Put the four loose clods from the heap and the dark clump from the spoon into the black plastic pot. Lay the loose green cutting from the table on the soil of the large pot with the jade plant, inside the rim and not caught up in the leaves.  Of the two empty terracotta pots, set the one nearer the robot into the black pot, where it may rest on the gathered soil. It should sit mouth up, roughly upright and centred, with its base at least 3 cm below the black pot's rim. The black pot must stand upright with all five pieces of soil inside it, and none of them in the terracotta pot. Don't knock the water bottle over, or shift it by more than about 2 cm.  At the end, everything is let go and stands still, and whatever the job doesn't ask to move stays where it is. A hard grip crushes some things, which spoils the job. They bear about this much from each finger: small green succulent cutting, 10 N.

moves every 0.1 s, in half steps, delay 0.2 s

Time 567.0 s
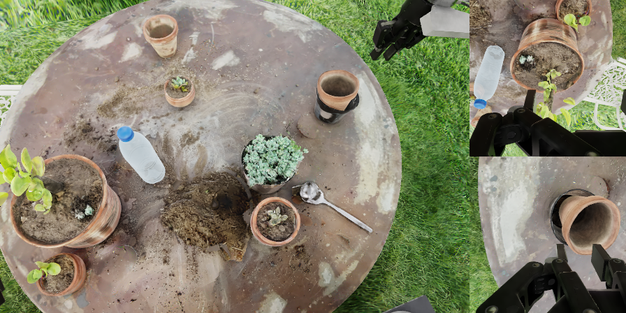C565 R588654390478598495404478483035e597559277 L411616254484588545407501464089e478573120

hold
hold
hold
hold
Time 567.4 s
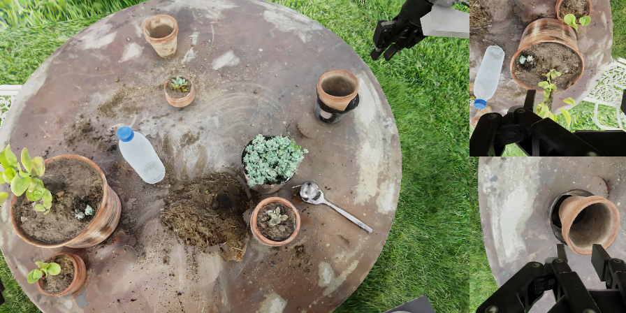C565 R588654390478598495404478483035e597559277 L411616254484588545407501464089e478573120

hold
hold
hold
hold
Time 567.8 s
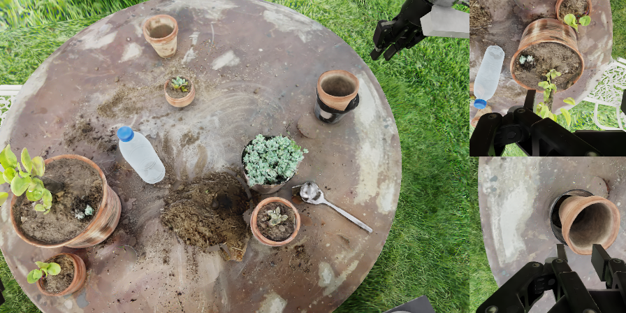C565 R588654390478598495404478483035e597559277 L411616254484588545407501464089e478573120

hold
hold
hold
hold
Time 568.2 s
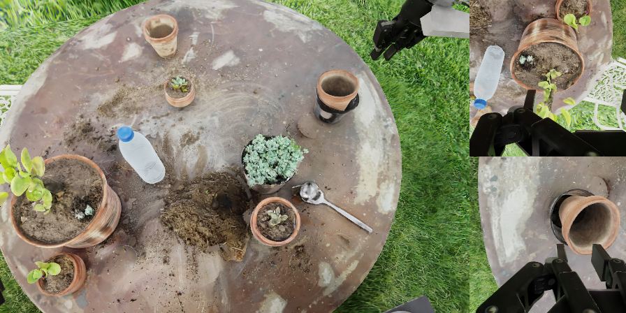C565 R588654390478598496404478483035e597559277 L411616254484588545407501464089e478573120

done
